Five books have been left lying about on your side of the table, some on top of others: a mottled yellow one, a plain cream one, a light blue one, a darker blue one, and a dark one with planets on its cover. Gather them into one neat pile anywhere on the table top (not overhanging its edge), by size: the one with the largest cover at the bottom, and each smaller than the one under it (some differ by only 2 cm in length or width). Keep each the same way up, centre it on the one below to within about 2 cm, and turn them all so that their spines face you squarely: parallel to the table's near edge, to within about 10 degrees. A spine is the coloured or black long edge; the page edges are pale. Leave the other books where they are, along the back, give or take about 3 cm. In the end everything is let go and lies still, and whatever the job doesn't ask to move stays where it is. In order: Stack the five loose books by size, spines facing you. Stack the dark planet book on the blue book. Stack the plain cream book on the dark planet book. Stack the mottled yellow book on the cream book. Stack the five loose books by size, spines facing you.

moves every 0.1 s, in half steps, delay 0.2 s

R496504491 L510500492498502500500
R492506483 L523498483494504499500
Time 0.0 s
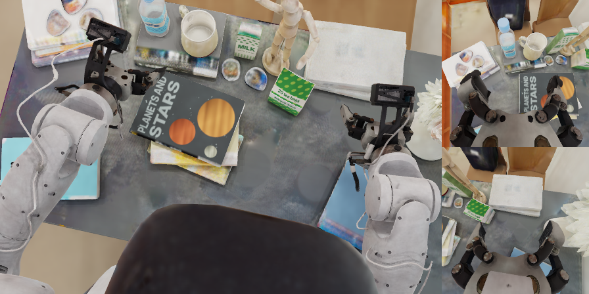C582 R579715300507560580600498492121e570706177 L457707326529559575593501464120e395692217

R487512468500500500489 L545496470489508498495
R483514459500500500489 L557492461487510499500
R485516460498500500493 L554492466487510499500
R487516460500502500490 L555490468487510497500
R488516455500502500491 L560492463487510497500
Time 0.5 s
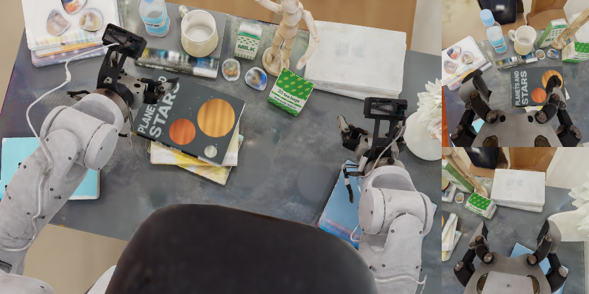C582 R576718293507560580600498493111e568704169 L466707319533566567591497459116e397693221

R486518452498500500494 L561490460487510497500
R492518453500500500490 L561490460485510497492e511496543
R495518450500500500491 L563490462485510497492e509492551
R497520449498500500494 L560490465487510499495
R506518450498502500490 L560492463487510499495
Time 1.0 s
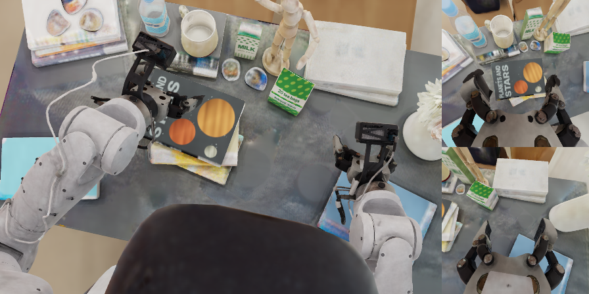C582 R573722282507559580600498492094e565700156 L481706309540574555587488453110e402693229

R513518446498502500491 L563492462485510497500e517488552
R515518448498502500494 L560492465485508497500e510482557
R525518446498504502490 L556492468487508499495
R535518443497504505491 L562492462485510497500
R539518445497506503494 L560492463485508497500e520478555
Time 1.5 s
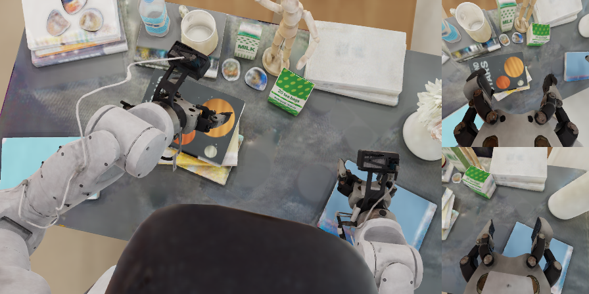C582 R576726270507560580600500491082e562692143 L495704299545579541583480449104e406691241

R540516447497506503495 L558492467485508497495e514466565
R539518443495508507500 L558494467485508499500
R540516447495508505500 L555494470487508499500
R533518446497508505500 L558494467485508497500e534478544
R529520445497508507500 L562494466483506497500e538478543
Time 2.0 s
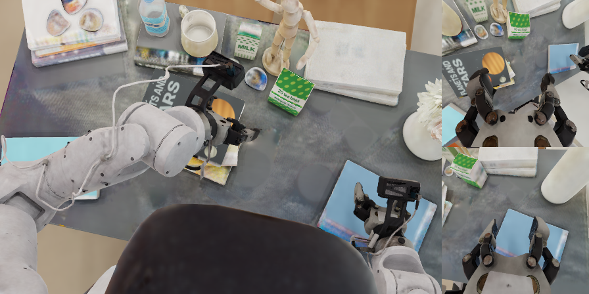C582 R585729257508562578599504486073e559683134 L510703290550583526579470447098e413687253

R528522447495508505500 L555492472487506499500
R528520449495508505500 L556502468485508497492
R526520449497508507500 L560512465483506497492
R526520451497508507500 L558516465483506497495e535488519
R527518464497508505500 L555526468485506497495e528490515
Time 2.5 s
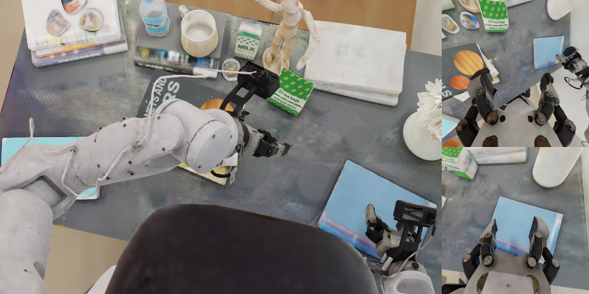C582 R591733245509563577598510480073e555676128 L525703281553584511575460448091e423685258

R529516473497506505500 L548540477487504499500
R528516478499506506500 L551546469485504499500
R521510483 L532532477489502498500
R521510492498504502500 L532534479489502498500e518504496
R523512495499506504500 L542544477487504499500e525506493
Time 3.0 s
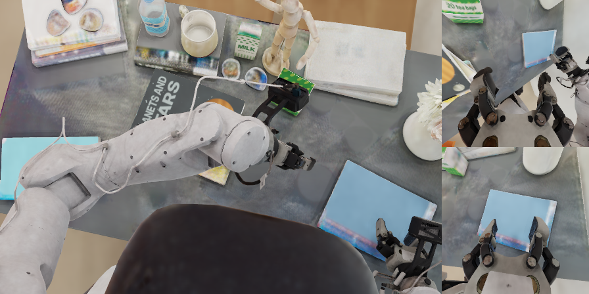C582 R597737239510565575596514475073e554674127 L537711274555583499572452450087e432686258

R530514496499506504500 L548552474487504499500
R520508498 L530534479489502498500
R520508498499504504500 L530536477488502501493
R524510497499506506500 L540544475487504499493
R532512495501506504500 L549552469485504497495
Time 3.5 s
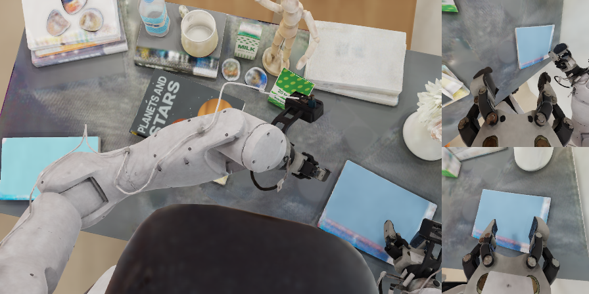C582 R601739238510566575594518471073e556676128 L547720269557582490570446454085e439689255

R520508498 L530536479489502498500
R520508498500504502500 L530534479489500498500
R524510499499506506500 L540544477487502499500
R530514496499506506500 L547552470485502499500
R522508497 L531534481490500500500
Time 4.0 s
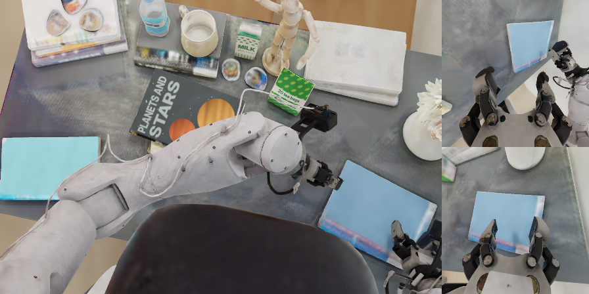C582 R607742237510566574592522467073e558678129 L557730264558579480568440458080e447691250

R520508498500504502500 L527530482489500498493
R520506500501504504500 L531532483489502498493
R520508498 L529534482489500498500
R516506499500504502500 L526526486491500498500
R514506497 L520522488494500499500
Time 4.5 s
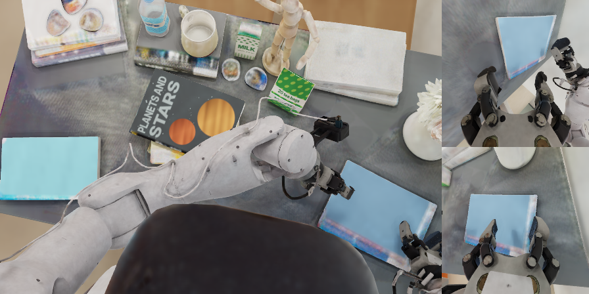C582 R611744237511566574590525465073e560680131 L565739259559576473566435462074e455691247

R512504498 L514516491
R510502498500502502500 L511512494496500499500e508492509
R508500500 L511512494e506492509
R508502500 L508514498
R506504499 L509510494498502500500
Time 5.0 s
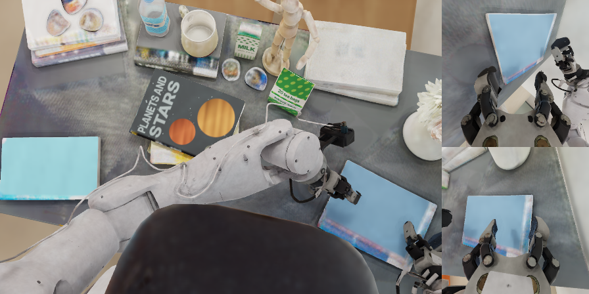C582 R614745237511566574589527463073e561680131 L569743257560574470566433465074e459690245

R506502499500502502500 L511508494
R508502498 L509508496498500498500
R506502499 L506504499
R504500499
hold
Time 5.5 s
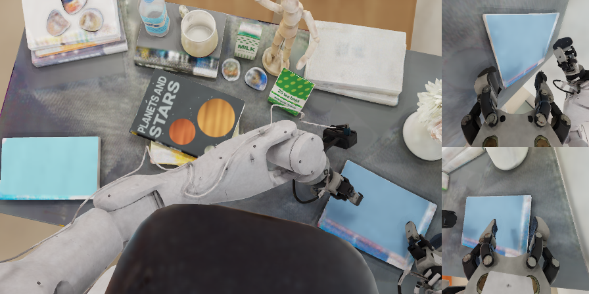C582 R615746236511566574588528462073e561681132 L571745256560574468565432466074e461689245

hold
R507508505 L504508499
R509516506 L508516500498498500500
R505526505500498500500 L506526499
R498532502 L502532500
R494524501500500500490 L503526497500500500489
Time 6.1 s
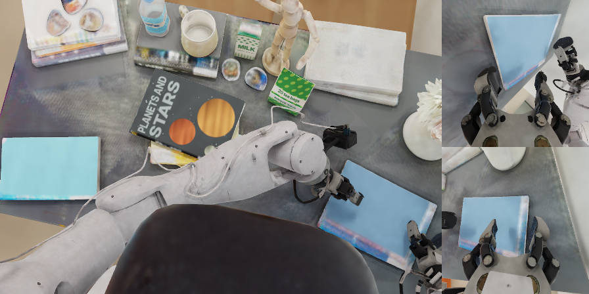C582 R616748237511566574589527462073e562682133 L572748256560573468565432467074e463689245

R491512504500500500490 L509516494500500500489
R493506504500500500483 L509506494500500500482
R494504501500500500488 L503504495500500502488e501492512
R494500501500500502483 L502500498500500500483e497492515
R491496504500498502487 L503494495502502500487
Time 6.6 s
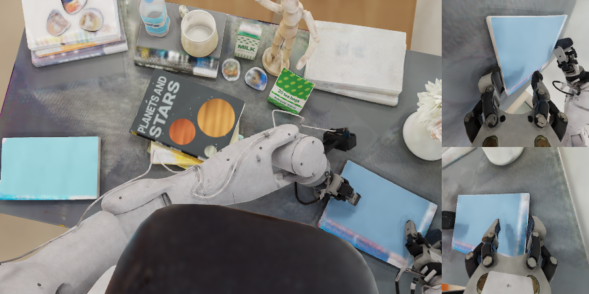C582 R616752237512566574589526462055e562683134 L573752256560574469566432468056e464688244

R479480508500496502491 L496478493500500500491
R466462513503494503500 L490460490500500500500
R445466518505490503500 L466466487502496502500
R426482520502486502500 L445478483503492503500
R434492518502488502500 L455490481
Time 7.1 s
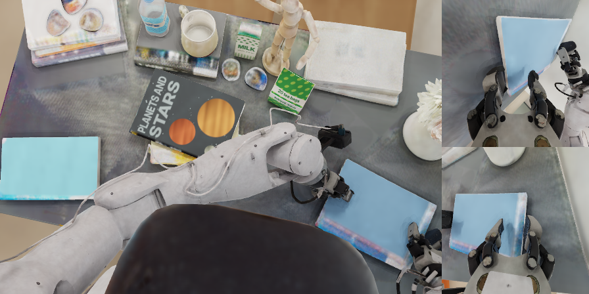C582 R613747237511567574589526463045e561682133 L568749257558576472570435469045e458689246

R432494518503488503500 L455492481502496502500
R423496521503486503500 L445492481503492505500
R419496521503486503500 L441494480503492505500
R419494521503486503500 L441494480503492505500
R415494522503486503500 L439494480501492506500
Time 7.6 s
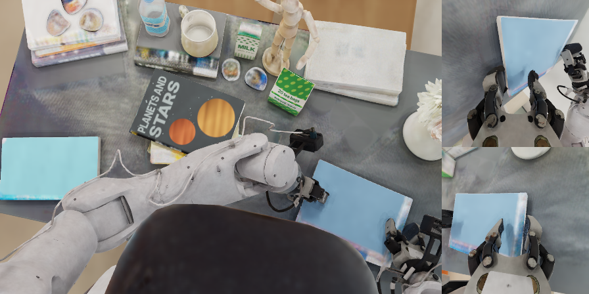C582 R598747240504567574593525472044e557680131 L552749255555581480576441474045e443695244

R419494521503486503500 L443494481501494504500
R426494520503488503500 L452492484501494504500
R436494518503490503500 L462492484500494502500
R444494514503490505500 L472492485500496502500e474510473
R450494513503492505500 L479492486e482510473
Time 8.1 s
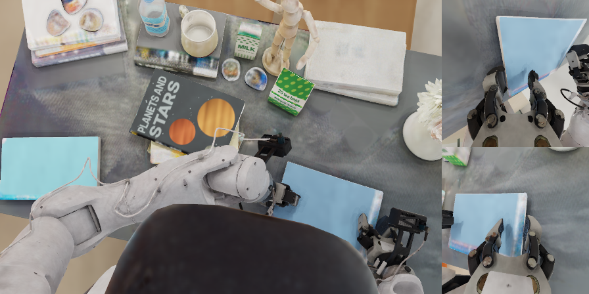C582 R584748243498568574595525480044e554680130 L536749254551585486582447479045e430697241

R457494511503492503500 L485490487498498498500
R462492512503494503500 L490490490
R466494511503494503500 L496492489500500498500
R467496509503496503500 L496496491
R467498509503496503500 L496496489500500500500
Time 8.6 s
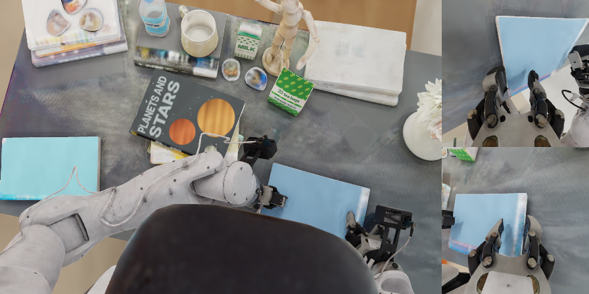C582 R579748244495568574595525483044e553679130 L530750253549586488584449481045e425698237

R466498511503494505500 L496496491e499508476
R468498511503494505500 L498496488500500498500e500510471
R475498507503496503500 L503492487
R479498507 L508490488
R481496506 L510490492
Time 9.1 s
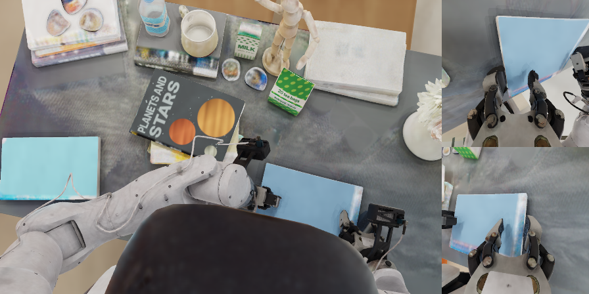C582 R576748245494567574596525485044e553680130 L527751253548587489585451483045e424699234

R481496506503496503500 L510490492
R481496506503496503500 L510490492
R480496504 L510490492
R480496504 L510490492
R480496504 L510490492
R480496504 L510490492
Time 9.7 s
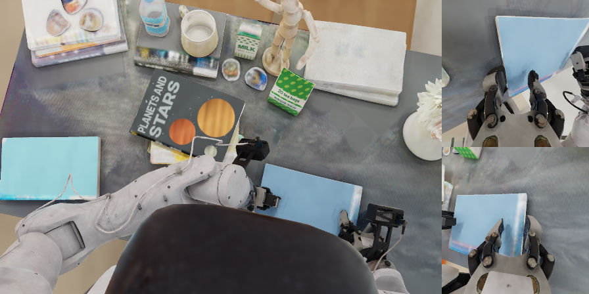C582 R576748245494567574596525485044e553680131 L527751253548587489585451483045e424699233

R480496504 L510490492
R481496506 L510490492
R481496506 L510490492
R480496504 L510490492
R481502506501496506500 L510494490
R479506508501494506500 L510498490499500496500
R479510508503494503506 L510504490499500496506
R479512507503494503506 L512506489499500496506
R483506506501496504513 L508498490500500498513e511508473
R491498504501498504510 L503492493500502498510e509508474
R497492505502498502517 L501488494497500497517
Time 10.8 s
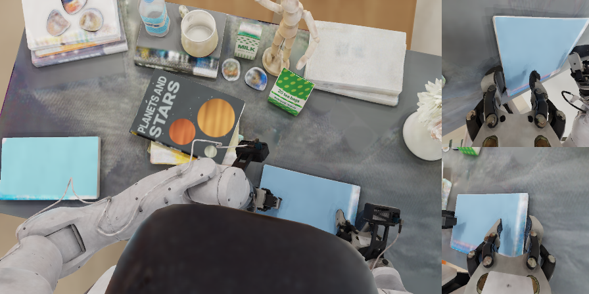C582 R574751245491567574596526487054e554681131 L528753252549587490585451483054e424700231

R504492501502500500513 L494490501498500498513
R504476501500500500508 L492472502500500500508
R500460502 L495454505
R481438514498498502500 L482430522503502497500e488494513
R460426525497496503500 L462416535503504495500e474488522
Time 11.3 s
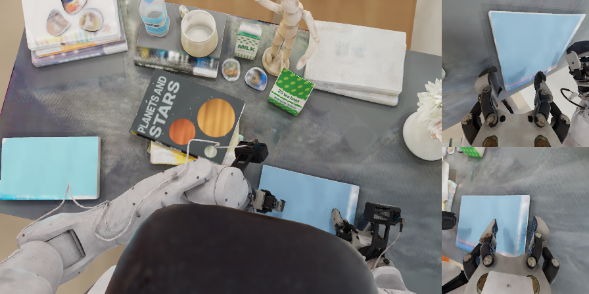C582 R574747246490567574595528488071e554681131 L527747251550586489585449484071e422700230

R444442536497496505500 L451438549503502493500
R439466540495496507500 L448466554503502495500
R437478540496494509500 L444480553503502495500
R459482529499496506500 L463486537
R459490529497496505500 L460494535503502497500
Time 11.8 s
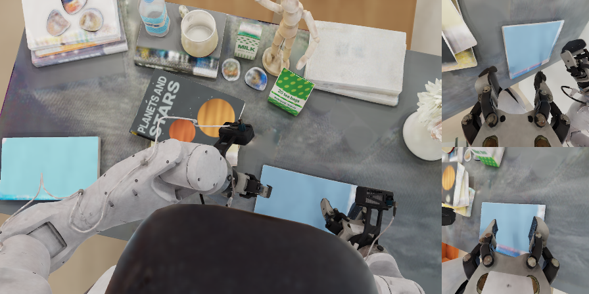C582 R562736253485570569594532489071e554684134 L516734261553584488581445480071e415697233

R448496534493496506500 L453498539501504496500
R435490542496494509500 L442500553501502496500e450474515
R457492530499496506500 L460502533e461476519
R459496527497496505500 L457502540504500499500
R449500531493496508500 L454498543503504497500
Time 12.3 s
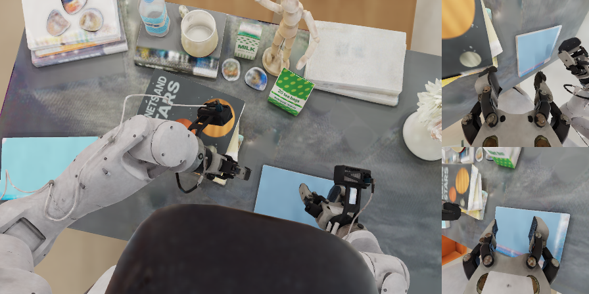C582 R551734260479572566593536491071e554692143 L505733270556582488579443478071e406693235

R437494542496496509500 L440500554503502497500
R459494527497498505500 L460500535e466474515
R457494528497496507500 L460502535500500498500e465472518
R449498531495496507500 L451502541502504498500
R439496540493496508500 L440500554503502497500
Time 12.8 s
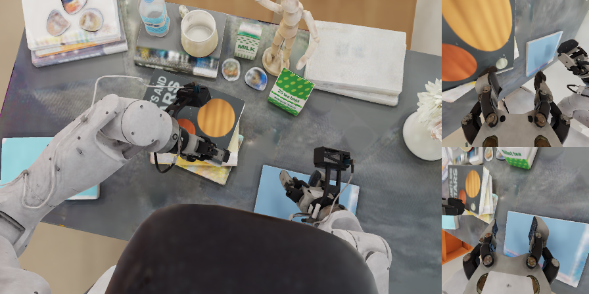C582 R540734267474574562591540491071e553699152 L495733279559580487576440475071e398688237

R457496528495498505500 L460498535
R457494530497496507500 L461500537502502498500e477474515
R449498531495496507500 L453498541501504494500e474468520
R439494540494496509500 L436502556503502497500
R457494528497498507500e506514540 L460500535
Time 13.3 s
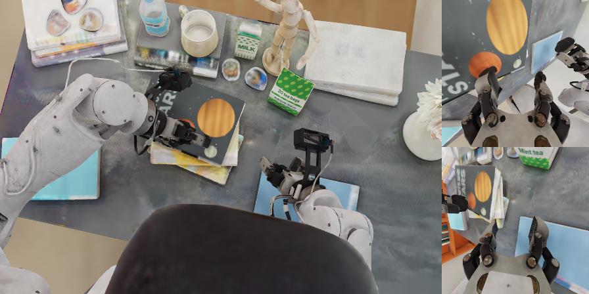C582 R528734275468576557589545491071e551704163 L484733289562577486572437472071e392683240

R459494527497498505500e511512541 L461498537502502498500
R449500529493496506500 L453496541501504496500e486472519
R439496540493496508500 L438498556502502498500e483466524
R459496527497498505500 L459500537
R464496522497496505500 L467502529500502498500
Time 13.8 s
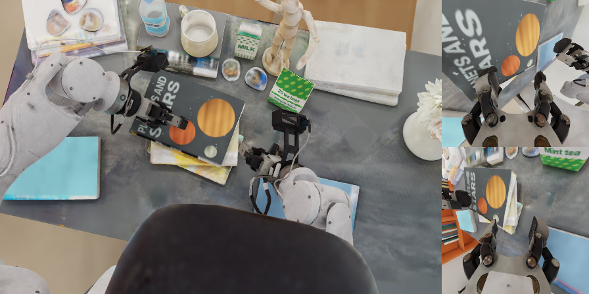C582 R516733282462576552586549490071e549707175 L472732299564575485569435469071e389678243

R464498522495498505500e508504537 L467500527
R462496524497498505500e512504538 L464500532502500498500e491476516
R471498518498496502500 L473496528e490474519
R477500515 L474500520500502500500
R478498513498500502500 L481500514
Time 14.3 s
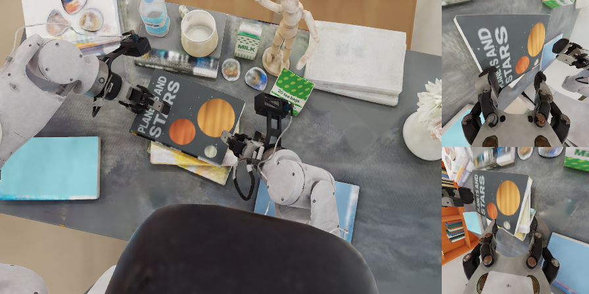C582 R508733288459576549585552490071e548708184 L464732306566574484567433468071e387674246

R482498510498500502500 L484500514
R485498507498498502500e518502519 L490500510
R487500507e525502519 L492498510502502500500e493478514
R490500508498498500500 L490498510e491476514
R487500507 L484502512
